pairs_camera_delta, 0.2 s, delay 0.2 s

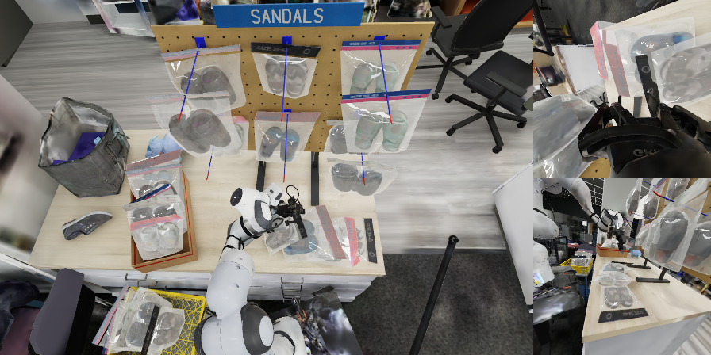R 130 152 1340, 70 25 67, -71 25 65, 62. Camera 1447, -6 -49 -87

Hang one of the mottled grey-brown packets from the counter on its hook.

position x=+7 y=-5 z=+12 rotation rx=-2.9 ry=+1.2 rz=-4.3 grip=+1
